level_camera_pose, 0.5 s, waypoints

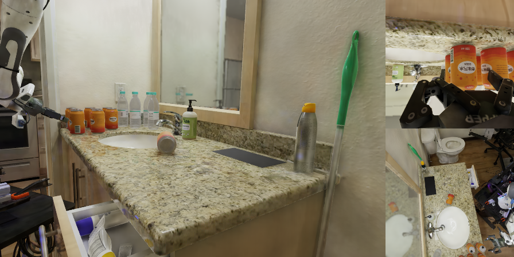R -586 137 1091, 64 47 61, -69 -2 73, 81. Camera 211, 0 15 99, 100 -3 0
R354534523564547561431498573081

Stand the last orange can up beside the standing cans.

R350527514577550540453501588081
